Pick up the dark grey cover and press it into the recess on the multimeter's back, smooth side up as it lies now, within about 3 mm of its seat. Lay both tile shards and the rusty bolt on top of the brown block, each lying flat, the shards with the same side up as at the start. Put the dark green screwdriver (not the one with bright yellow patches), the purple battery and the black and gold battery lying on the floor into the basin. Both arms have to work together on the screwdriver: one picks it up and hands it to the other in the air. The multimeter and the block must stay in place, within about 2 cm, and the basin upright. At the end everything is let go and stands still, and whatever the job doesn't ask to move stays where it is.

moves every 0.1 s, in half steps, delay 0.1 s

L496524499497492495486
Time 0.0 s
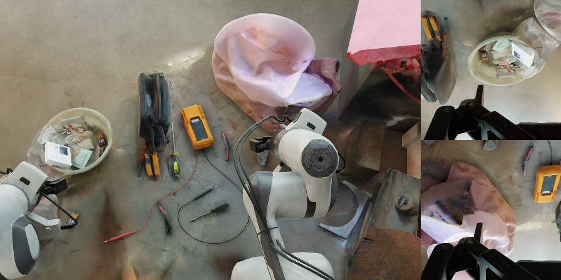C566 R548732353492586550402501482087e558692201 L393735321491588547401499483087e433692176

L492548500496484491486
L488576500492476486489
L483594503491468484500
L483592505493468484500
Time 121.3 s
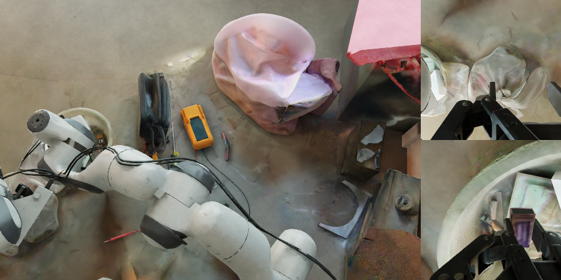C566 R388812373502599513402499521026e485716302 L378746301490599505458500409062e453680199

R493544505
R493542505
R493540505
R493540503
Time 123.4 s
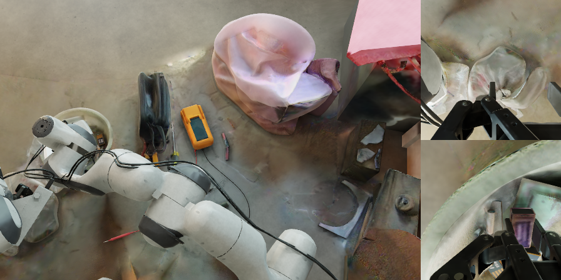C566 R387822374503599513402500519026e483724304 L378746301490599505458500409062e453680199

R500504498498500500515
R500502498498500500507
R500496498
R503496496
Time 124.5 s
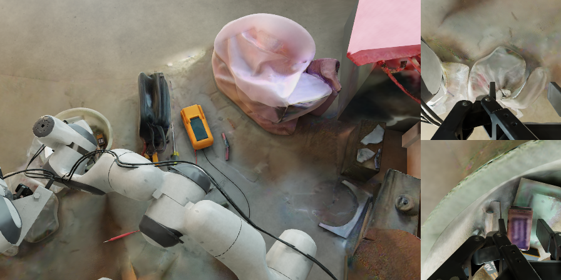C566 R387823374502599512402500519041e483725304 L378746301490599505458500409062e453680199

R503496496
R501496496
R501496496
R500496498
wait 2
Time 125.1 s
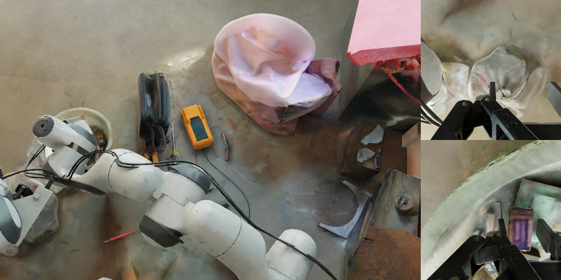C566 R387823374503599512402501519041e483725304 L378746301490599505458500409062e453680199

hold
hold
hold
hold
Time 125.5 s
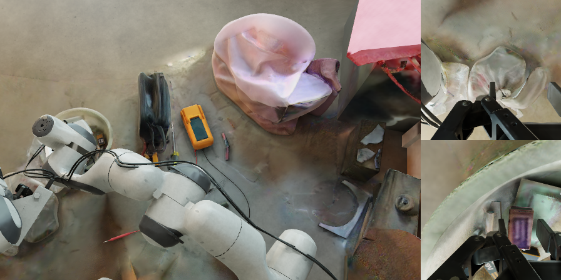C566 R387823374503599512402500519041e483724304 L378746301490599505458500409062e453680199

hold
R502474498
R502446498
R511404496499504504508
R522372492499506506508
R557376479493514513507
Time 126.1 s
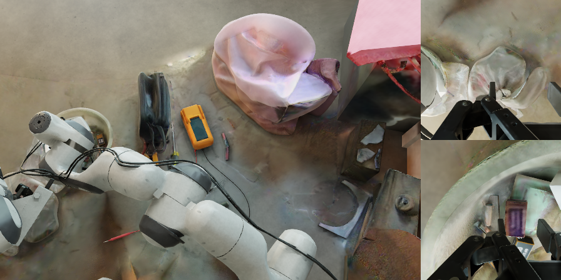C566 R386813374501599512402498520049e485718303 L378746301490599505458500409062e453680199

R564414476492514511500
R595432463488520518500
R600452458488524520500
R607458454487526524500
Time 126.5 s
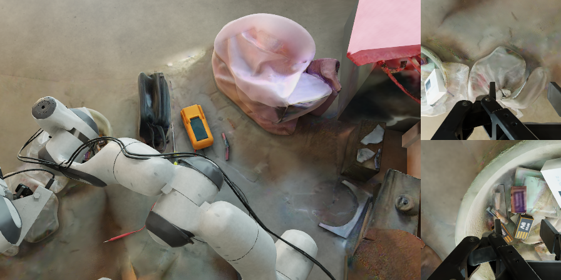C566 R394799372494600507404492527049e493702301 L378746301490599505458500409062e453680199

R610458450488526522500
R586468458493520517500
R588474458493520517500
R587480460492520519500
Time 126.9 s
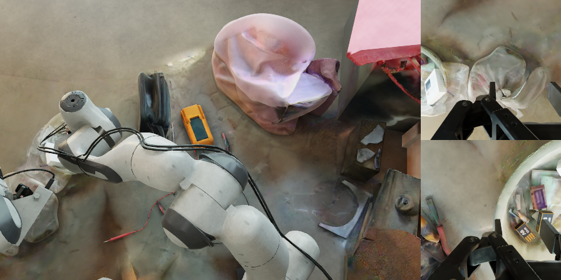C566 R406793368486599501409486538049e505688297 L378746301490599505458500409062e453680199

R596484460490522520500
R579488471493518515500
R585492474495518515500
R585498474495518515500
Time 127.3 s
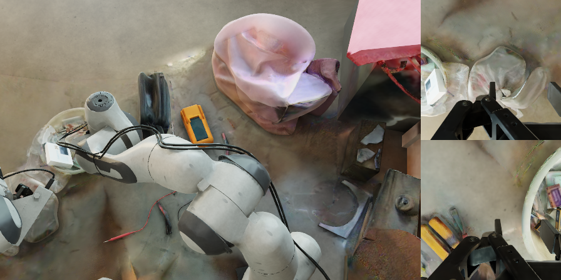C566 R418791363478598496414482548049e514679293 L378746301490599505458500409062e453680199

R593504471493520517500
R576504478495516513500
R579508481496516511500
R580514479498516512500
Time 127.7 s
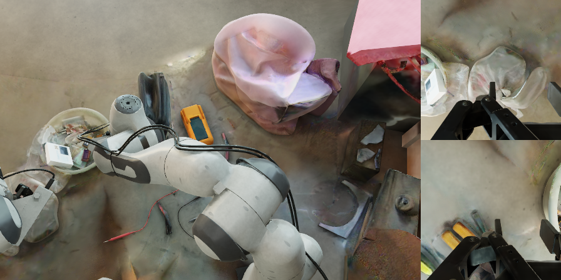C566 R429792359472596493419480556049e521674290 L378746301490599505458500409062e453680199

R586520478495518513500
R570516485498514510500
R574518486498516508500
R576520486498516508500
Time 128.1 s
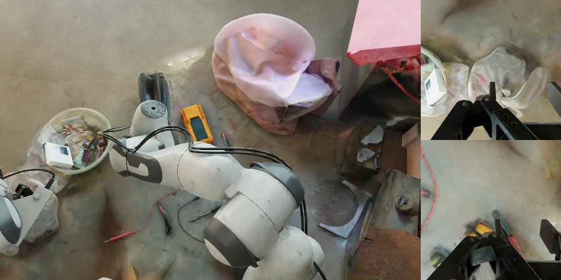C566 R440796356467594490424479562049e526671287 L378746301490599505458500409062e453680199

R583526484496518509500
R569520489498514508500
R573518490499514506500
R576516488497516506500
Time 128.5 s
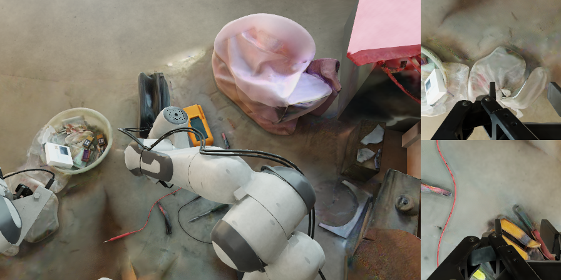C566 R451800352462592488429479568049e530670284 L378746301490599505458500409062e453680199

R585520484497516507500
R571514491499514506500
R575514490497514504500
R580512489497516504500
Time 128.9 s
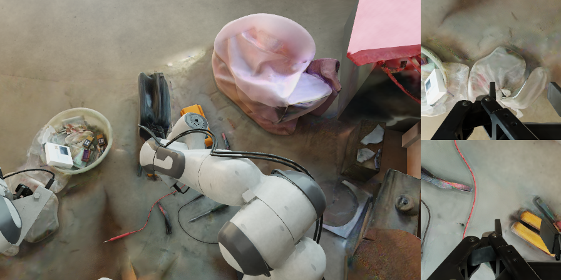C566 R461804349458590487434481573049e534668282 L378746301490599505458500409062e453680199

R589514485495516503500
R574508488497514504500
R578506487495514503500
R581504483493514505500
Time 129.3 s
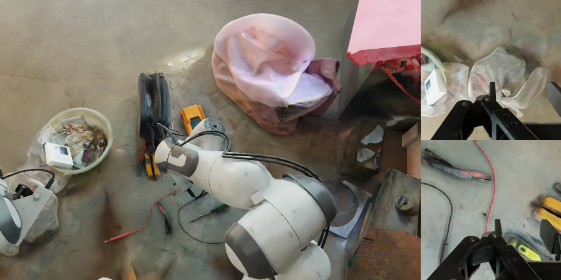C566 R472807346456589486440482578049e537667280 L378746301490599505458500409062e453680199

R590506477491514504500
R572502484493512505500
R575502482493512505500
R577500480491514504500
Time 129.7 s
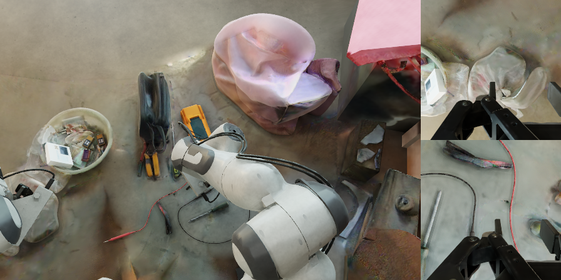C566 R483809342454587484444485582049e541666278 L378746301490599505458500409062e453680199

R588502476489514504500
R571500483493512503500
R575500482493512503500
R580500479492512500500
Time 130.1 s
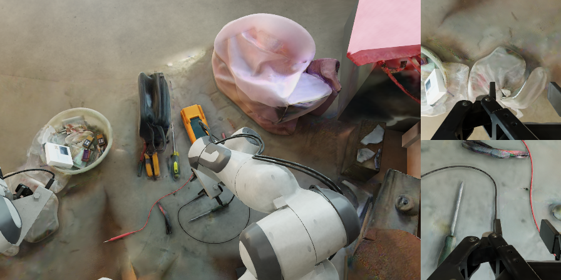C566 R493810338451585482449489585049e545665275 L378746301490599505458500409062e453680199

R590500475490514500500
R577498482492510500500
R581498479492510500500
R580498479492508498500
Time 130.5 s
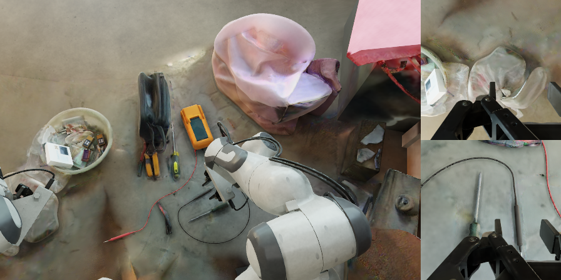C566 R503811334448583481455493589049e548665273 L378746301490599505458500409062e453680199

R581500479492508498500
R575498482492508498500
R557498489494506497500
R551498492496506497500
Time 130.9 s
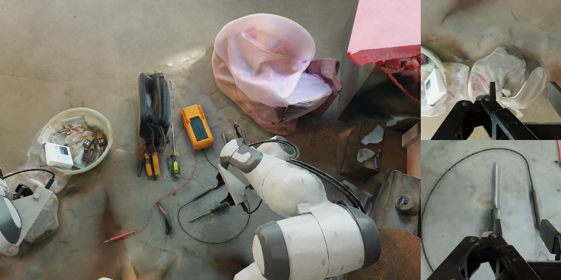C566 R513811331447582479458496591049e551665271 L378746301490599505458500409062e453680199

R544498494496504497500
R542498494496504497500
R542498496
R539498497497504495500
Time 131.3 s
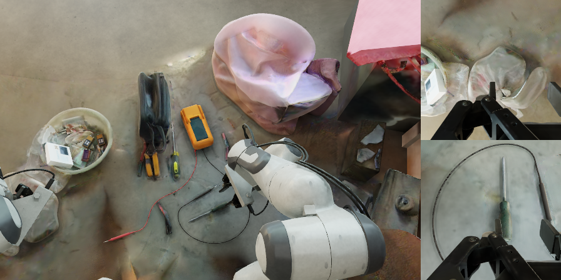C566 R517812329446581478460498592049e552664270 L378746301490599505458500409062e453680199

R537498499
R535498499
R535498499497504495500
R530496502
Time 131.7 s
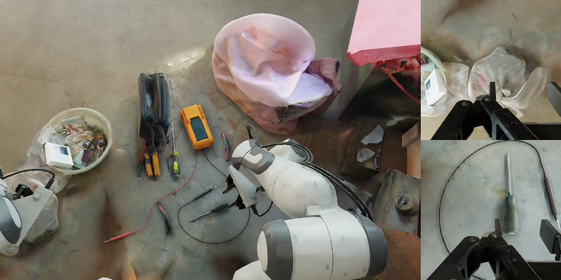C566 R519812328446581478461499592049e553664270 L378746301490599505458500409062e453680199

R526496503
R522496504
R519496506
R519498506
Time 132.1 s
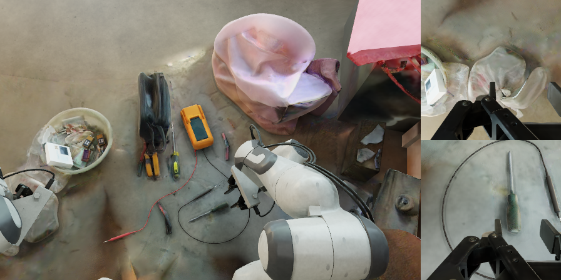C566 R520812328446581478461500592049e553664270 L378746301490599505458500409062e453680199

R519498506
R515498507
R509496506
R505498505
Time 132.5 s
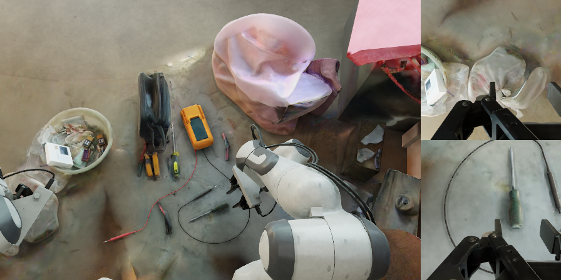C566 R522811328447582478462500592049e554664269 L378746301490599505458500409062e453680199

hold
hold
hold
hold
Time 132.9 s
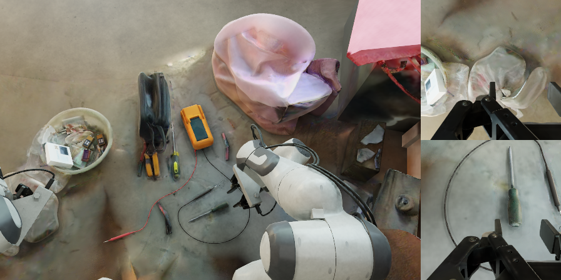C566 R523811328447582478462501593049e553664270 L378746301490599505458500409062e453680199

R488520498500498500500
R474538495500496500500
R463554491
R457566490502494500500
R461568490502494498500
R473558493502494498500
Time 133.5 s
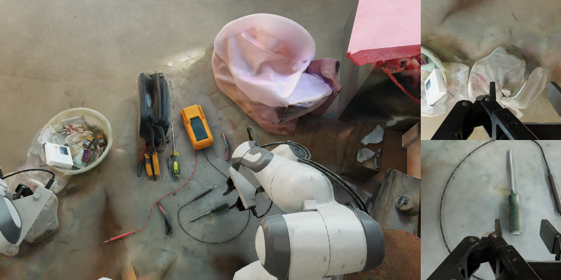C566 R518816327447581477462501592049e551665274 L378746301490599505458500409062e453680199

R478550498
R479542502
R479538504
R481536502
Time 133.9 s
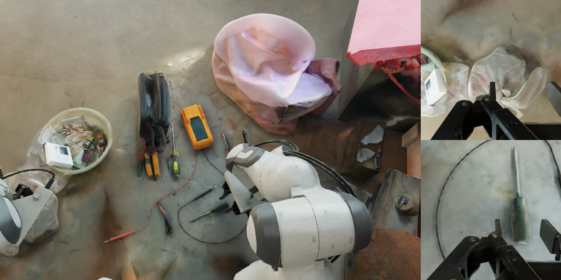C566 R515821325447581476461501592049e548666280 L378746301490599505458500409062e453680199

R481536502
R483534503
R483532503
R487530504
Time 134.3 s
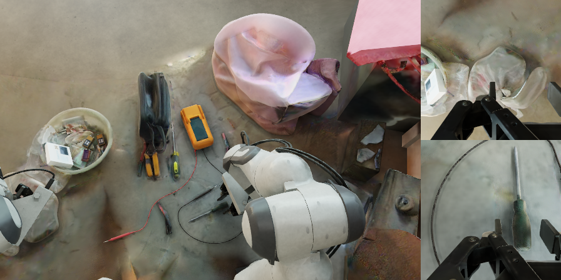C566 R514823325447581476461501592049e546667283 L378746301490599505458500409062e453680199

R489526504
R491522504
R491520504
R491518504
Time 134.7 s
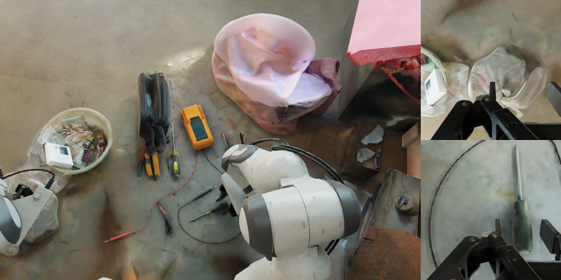C566 R513825324447581476461501592049e545667285 L378746301490599505458500409062e453680199

R491518504
R493516503
R496512501
R500506502
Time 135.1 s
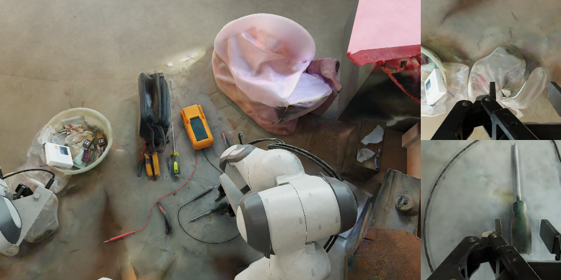C566 R512827325448582477460500592049e544668287 L378746301490599505458500409062e453680199

hold
hold
hold
hold
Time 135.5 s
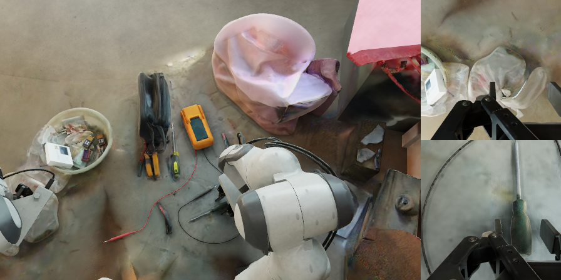C566 R512827325448582477459500591049e543668288 L378746301490599505458500409062e453680199

R500496500500500500460
R500496500500500500460
R500496500500500500462
R500496500500500500472
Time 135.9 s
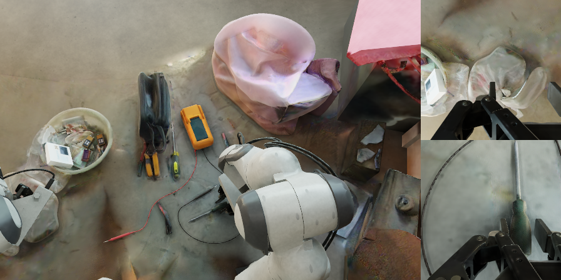C566 R512827325448582477459500591027e543668288 L378746301490599505458500409062e453680199

R500496500500500500482
R500496500500500500485
R500496500500500500485
R500496500500500500485
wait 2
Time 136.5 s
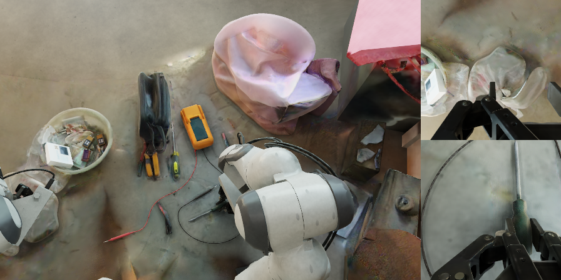C566 R512827325448582477459500591024e543668288 L378746301490599505458500409062e453680199

hold
R503500496
R503500496
R503500496
R503500496
R503500496
R501500496
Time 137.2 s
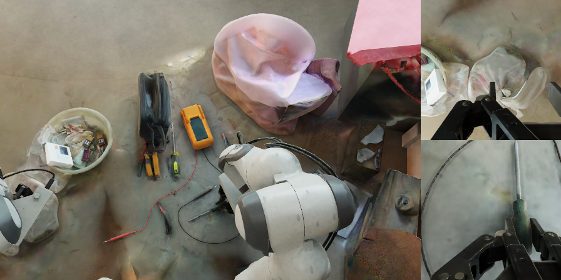C566 R512827325448582477459500591024e543668288 L378746301490599505458500409062e453680199

hold
hold
hold
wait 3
R513478507 L512510512499510496478
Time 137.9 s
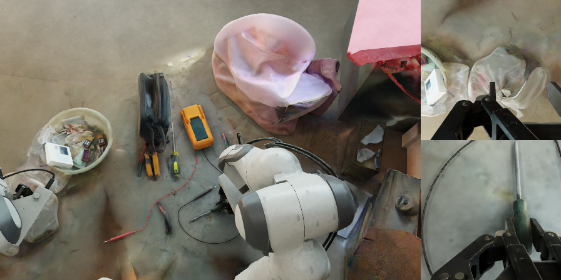C566 R512827325448582477459500591024e544668287 L378746301490599505458500409062e452680199

R526456513 L524520523498518491478
R505438525503492505490 L536532536496530487482
R475426534506484509490 L543538543495538485491
R457432532508480512490 L539536542495536485500
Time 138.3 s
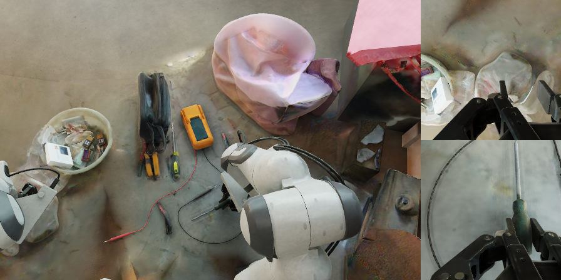C566 R514821327449583475456500590024e546667283 L383750304495600503449500414040e449678200

R434446534508476512490 L537536542497536485500
R418460533508472510490 L535532541497536483500
R406472533508468510490 L534530543499536484500
R398478533508466510490 L536528546499538484500
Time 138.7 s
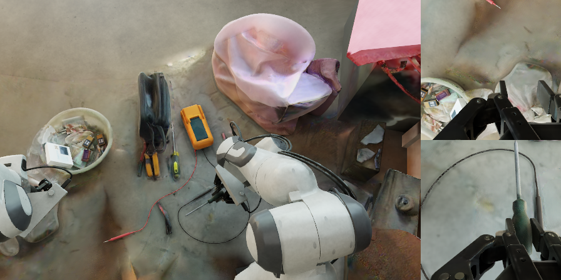C566 R506813332448581474446493584024e547666278 L389756309503600501435502424040e443675203

R397480535508464512490 L536528548501538482500
R399486537508464512490 L536528548501538482500
R399490539508464514490 L536528548501538482500
R397492539508464514490 L536528548501538482500
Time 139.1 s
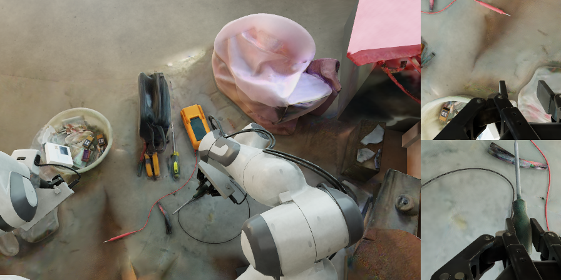C566 R492808336449581470434486574024e544666279 L395761315510599500423508436040e436671207

R397494537507464516490 L536528548501538482500
R395494539507464516490 L536530548503538482500
R393494538507464518490 L537530550503538482500
R393494538507464518490 L536530548503536482500
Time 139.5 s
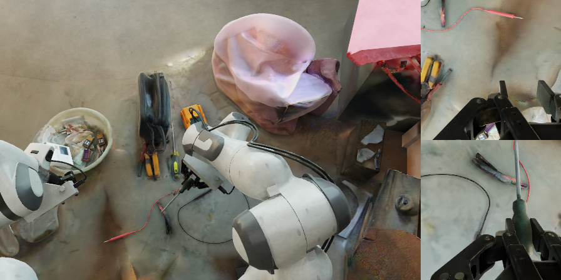C566 R480804340450579466424479562024e540667283 L402766320518598498414515451040e431668214

R391494538507464518490 L535530550504536480500
R389494537507464518490 L535530550506538481500
R389496537505464517490 L535530550506536481500
R389496537505464517490 L535530550508536481500
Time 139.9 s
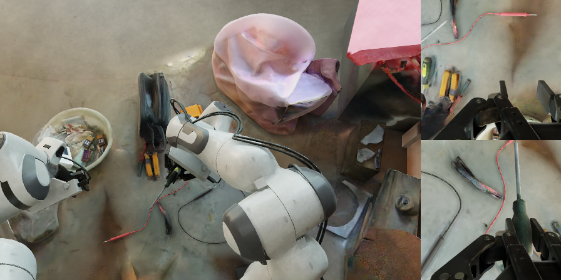C566 R466800345450578462418470549024e535670288 L408771326526596496409523466040e426666222

R389496537506464520490 L537530550508536481500
R391498536506464520490 L535530550510536482500
R391498536506464520490 L535532550510536482500
R390498533506464520490 L535532550510536480500
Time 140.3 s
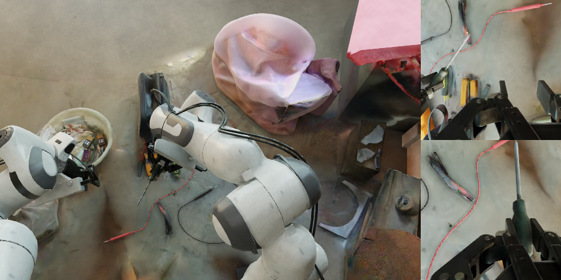C566 R453796349450576458414462535024e530673294 L414776332534594494407532483040e422664230

R392500532506464520490 L533530549510534482500
R416506524503472515490 L521522539509526485500
R427510520502476513490 L521522539509526485500
R435512518502478513490 L523520539509526485500
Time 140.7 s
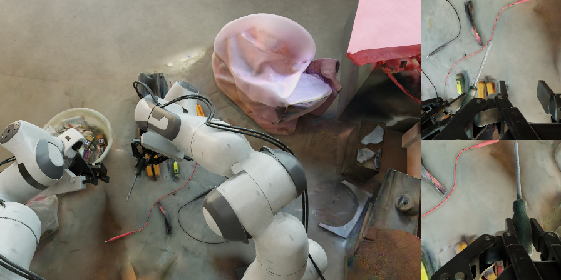C566 R443794353450574455413456523024e526676298 L419780337540591492408540497040e420664239

R438510514502478513490 L525520540511526486500
R441510511502480513490 L521520537509522487500
R452512507500484510490 L515514529508518489500
R463516503498488508490 L510510524508514491500
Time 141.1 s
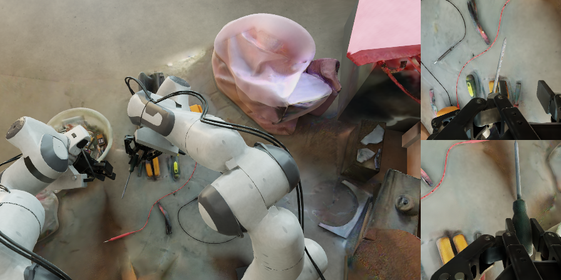C566 R437792356450573453414452517024e524679301 L423783340544589490411545507040e419664245

R472518499497490506490 L508508522508514491500
R476518497497490504490 L508506522507512493500
R476516495497492504490 L510506522507512493500
R478516496499492506490 L510506522507512493500
